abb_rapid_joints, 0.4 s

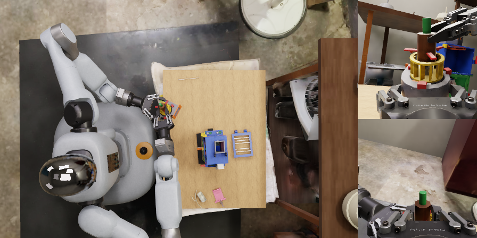R joints 26 57 -72 120 70 -19 -6, 317 206 250, 2 86 -51, 98 9 19, 28. L joints 115 -19 -11 -126 -33 -46 -26, 338 188 166, 92 -40 4, -40 -90 16, 83. Camera 343 132 1992, 2 1 -100, 99 -12 2
T_ROB_R: MoveAbsJ [25.6,57.1,-72.2,120.3,69.9,-19.5,-5.5], vmax, fine, tool0;
T_ROB_R: g_MoveTo 27.9;
T_ROB_L: MoveAbsJ [115.2,-19.4,-10.8,-126.1,-32.7,-46.0,-25.8], vmax, fine, tool0;
T_ROB_L: g_MoveTo 83.1;

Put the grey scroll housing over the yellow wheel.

T_ROB_R: MoveAbsJ [24.4,56.5,-73.9,119.5,67.9,-18.0,-6.2], vmax, fine, tool0;
T_ROB_R: g_MoveTo 0.0;
T_ROB_L: MoveAbsJ [115.2,-19.5,-10.8,-126.1,-32.7,-45.9,-25.8], vmax, fine, tool0;
T_ROB_L: g_MoveTo 42.1;
